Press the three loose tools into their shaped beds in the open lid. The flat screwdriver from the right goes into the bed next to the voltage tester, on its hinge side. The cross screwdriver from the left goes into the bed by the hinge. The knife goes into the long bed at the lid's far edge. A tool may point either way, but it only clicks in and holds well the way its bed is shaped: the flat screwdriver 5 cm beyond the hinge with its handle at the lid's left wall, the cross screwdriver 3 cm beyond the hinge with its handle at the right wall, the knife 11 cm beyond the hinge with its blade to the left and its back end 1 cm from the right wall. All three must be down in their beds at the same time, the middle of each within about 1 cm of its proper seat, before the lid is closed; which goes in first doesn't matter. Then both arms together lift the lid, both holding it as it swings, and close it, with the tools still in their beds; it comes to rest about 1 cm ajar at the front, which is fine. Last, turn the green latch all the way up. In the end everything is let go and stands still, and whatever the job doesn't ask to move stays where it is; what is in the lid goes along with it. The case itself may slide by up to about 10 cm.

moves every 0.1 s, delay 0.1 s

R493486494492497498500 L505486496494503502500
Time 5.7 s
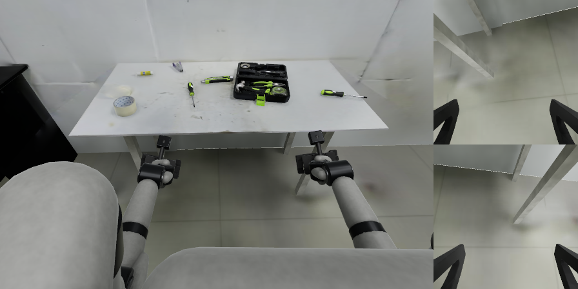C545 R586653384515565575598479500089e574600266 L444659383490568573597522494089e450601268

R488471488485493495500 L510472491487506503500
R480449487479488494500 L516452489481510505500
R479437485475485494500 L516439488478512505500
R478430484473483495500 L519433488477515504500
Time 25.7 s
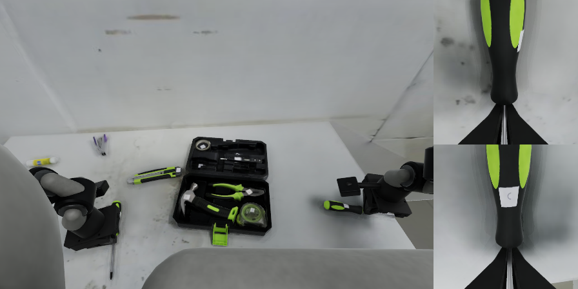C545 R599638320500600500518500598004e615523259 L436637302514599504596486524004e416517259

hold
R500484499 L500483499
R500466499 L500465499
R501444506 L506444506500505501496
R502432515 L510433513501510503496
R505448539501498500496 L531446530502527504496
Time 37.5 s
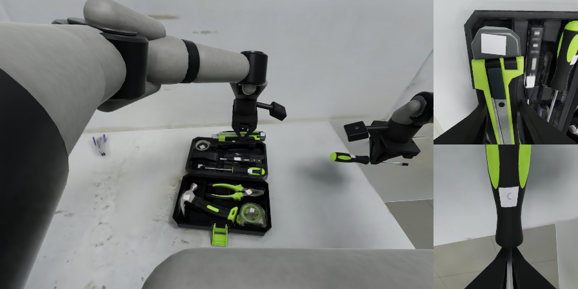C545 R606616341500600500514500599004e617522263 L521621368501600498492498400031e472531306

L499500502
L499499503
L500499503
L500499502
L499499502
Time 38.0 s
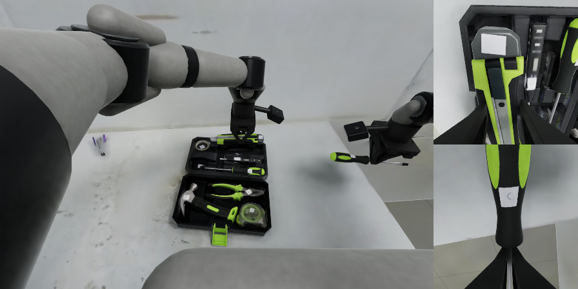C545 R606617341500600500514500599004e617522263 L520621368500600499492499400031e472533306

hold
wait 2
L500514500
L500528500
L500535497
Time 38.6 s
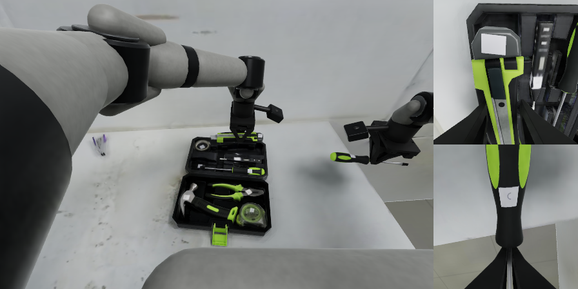C545 R606616341500600500514500599004e617522263 L519626370500600501492501400031e473536307

L503534494
L503524496
L502518498
L501511498500501500514
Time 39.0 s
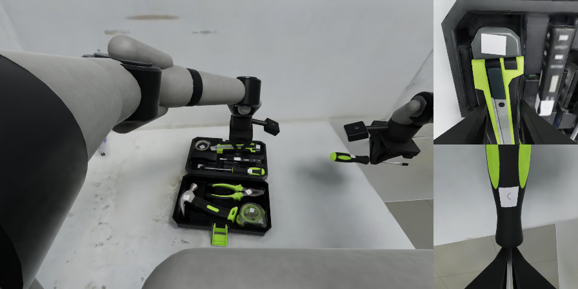C545 R606616341500600500514500599004e617522263 L520634369500600500492500400031e474541307

L501505498500501500507
L500503498500500501507
L499503499
L500503498
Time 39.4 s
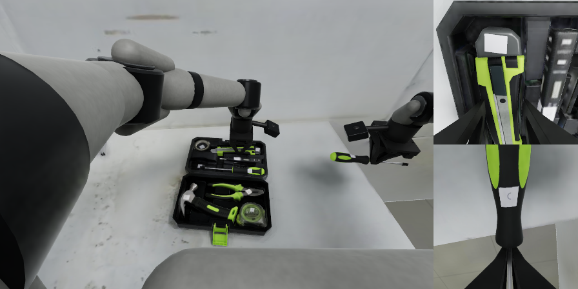C545 R606617341500600500514500599004e617522263 L520635369500600500491500400037e474541308

L499503498
L499493499
L499483501
L499485501499500500481
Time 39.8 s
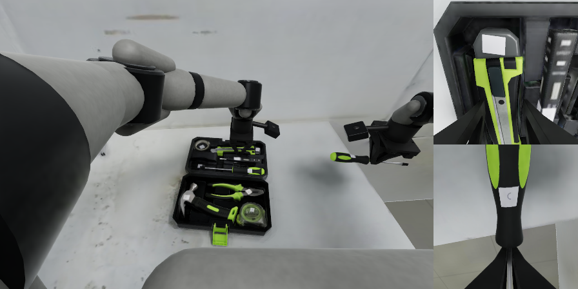C545 R606617341500600500514500599004e617522263 L521633369500600501490501401037e474541307

L496492500499499500481
L495499498498499499471
L496500498498499499483
L498505498498500500494
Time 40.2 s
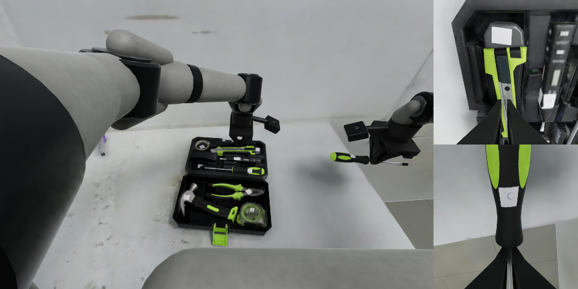C545 R606617341500600500514500599004e617522263 L519631370499600502491502400000e474539307

L500510497
L501514496
L503514496
L503509497
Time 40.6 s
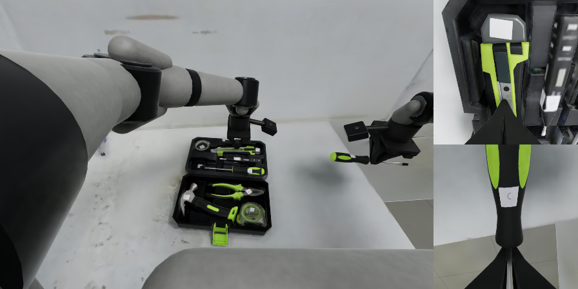C545 R606617341500600500514500599004e617522263 L518634370499600501491501400000e474541307

L503507497
L502506496
L502505496
L501505496
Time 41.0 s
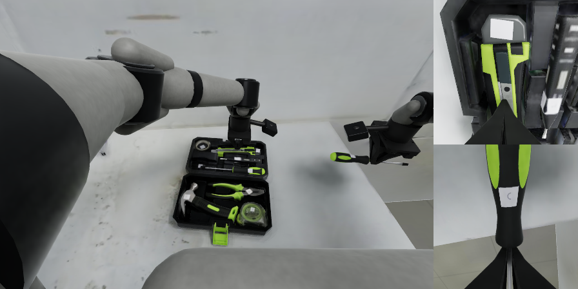C545 R606617341500600500515500599004e616523264 L518634370499600501491501400000e473539307

L501506496
L501506496
L501505496
L501505496
L501505497
L501505497
L501504497
L501504497
L501504497
L501504497
L502504497
L501504497
L501504497
L501504497
R482500503 L501489497
R464500504 L501473497
R438500507500497501496 L491453497499500498514
R426499509500497501496 L477440500500499498506
R423499510 L449456502500498497506
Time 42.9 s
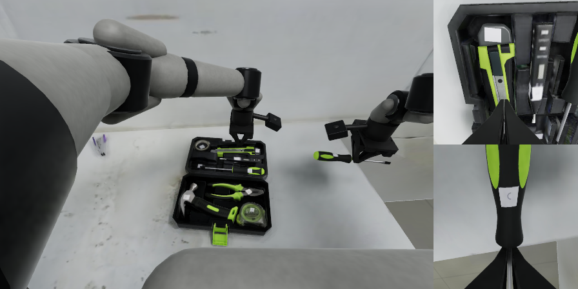C545 R588617343501600499515501599004e614525271 L517621368501600500488500401007e467534305

R422500509500497501496 L434476501500498496500
R422499509500497501496 L425494497498497495505
R423498509501497501496 L426498495498498495500
R422496511502497501496e468523540 L431497496499499495506
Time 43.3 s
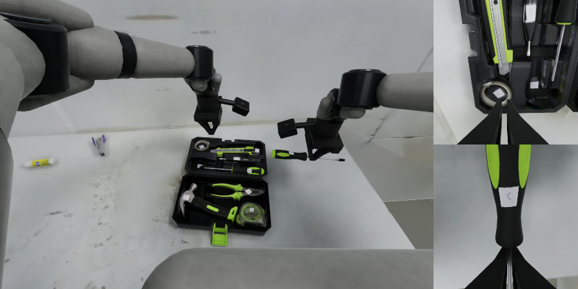C545 R556616347501600499512500599004e603532287 L488615369509600500489501401007e448526296

R423498510e462524539 L431498495499499495500e460501475
R423501508499498501496 L431499494498499495506e464504476
R424503506 L429500494498498495500
R424500508500498501496 L429499494498498495506
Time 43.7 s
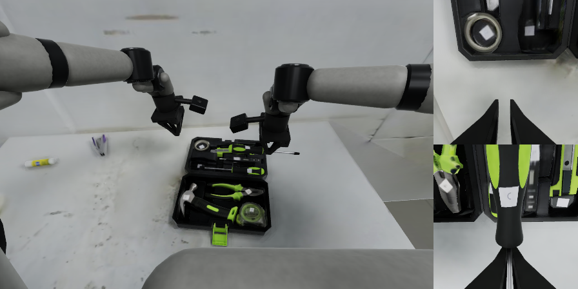C545 R531616350501600499510501599004e588538299 L465616367516599499489501401013e437526289

R425500508 L429498495498499495500
R446510505 L430498495498499495506
R466519502 L433500494498499495500
R489516501 L447500494498499496500
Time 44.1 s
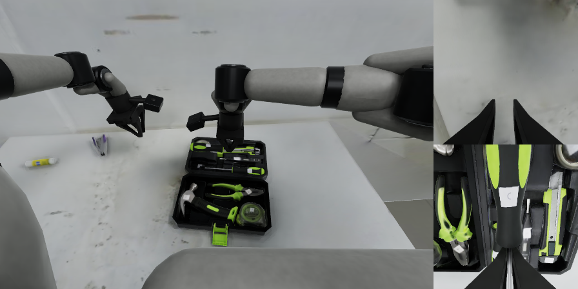C545 R508619352500600499508501600004e572543306 L438615367524597498490501401019e431529285

R498507502 L460501494498499498500
R501501502 L482500497
R502500502 L497499499
R502500502 L503497500e497502499
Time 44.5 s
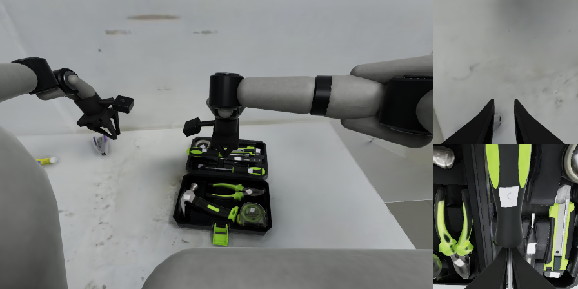C545 R508622352500600498509502600004e570546307 L427616365525597498491500400019e429532284

R501500502 L502497500
R501499502 L501498499
R501500501 L497499498
L498498499
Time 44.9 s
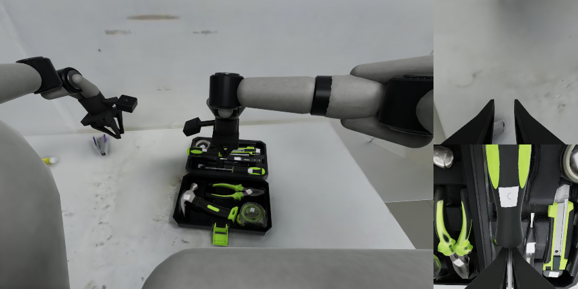C545 R508622352500600499509501600004e570546307 L429616365526597497490500401019e429533284

L499498500
hold
hold
L501499501
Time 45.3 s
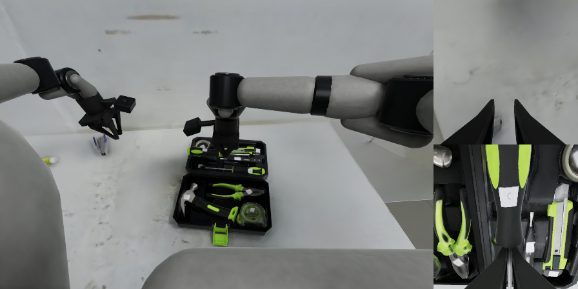C545 R508622353500600500509500600004e570547307 L428615365526597497490499400019e429532284

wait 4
R502513501
R503526502
R502532499
R500532495
R497523496
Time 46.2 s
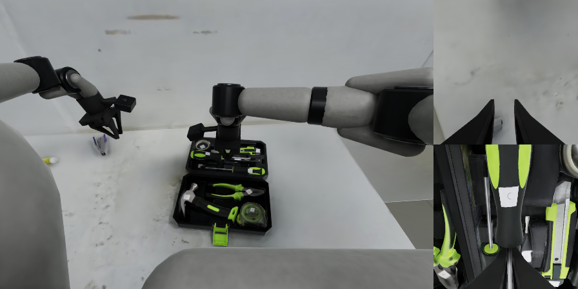C545 R509631354501600500510500599004e569551307 L428615365526597497490499400019e429532284

R497518497
R498511499499498501514
R498506501499498501513
R497490502500500500509
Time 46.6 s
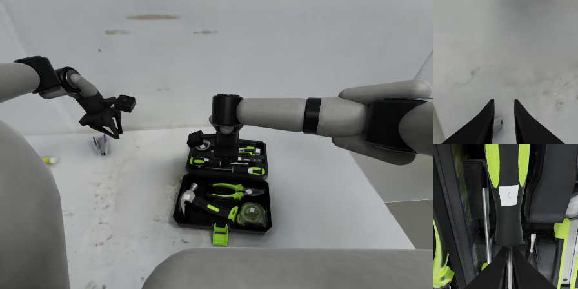C545 R509635355500600501509499600015e568553307 L428615365526597497490499400019e429532284

R493476500
R472479501499499501491
R452489503499498501491
R457503500498498501491
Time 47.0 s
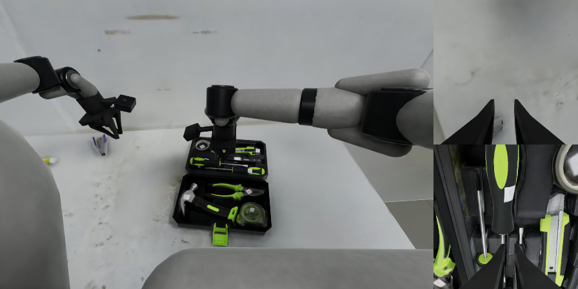C545 R502629357501600501510499600002e563551307 L429615365525597497490499400019e428532284

R471510497
R489516497
R497517497
R498511497
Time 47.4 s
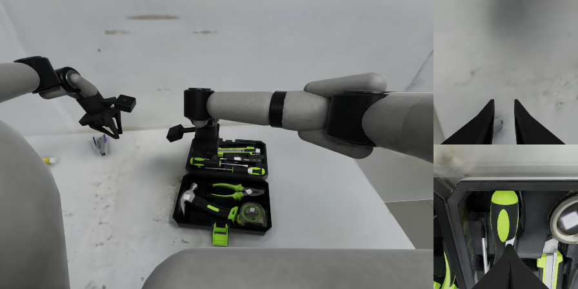C545 R495632358501600501508499600000e554552308 L428615365525597497490499400019e428532284

R499507497
R499505496
R499505496
R499505496
R499504496
R498504497
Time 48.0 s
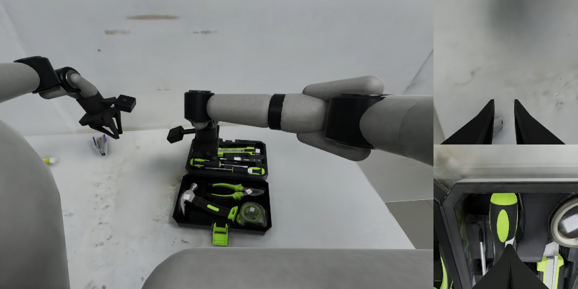C545 R495633358501600501508499600000e554553308 L428615365525597497490499400019e429532284

R498503497
R499504497
R499504496
R499503497
R499503497
R499503497
R499503497
R499503497
R500503497
R500490497 L515500503500500498500
R499476497 L530500507500500495500
R507458502500500505514 L550500511500501492505
R515445511502500508507 L564500515500501491505
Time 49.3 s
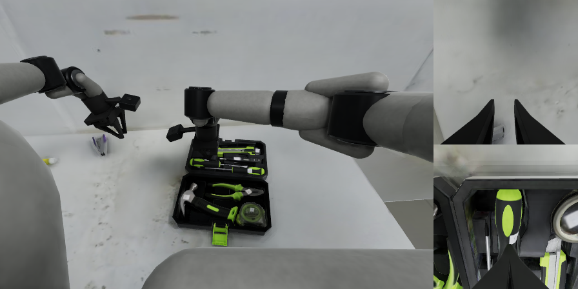C545 R495623357496600500507501600005e561550308 L439615367531595496491498400022e430533286

R536460524502502515511 L571499516500501491505
R551479532502501520500 L571498518501501491500
R561498532501502523514 L569498517501501490500
R563506530500503523510 L568499517500500490500
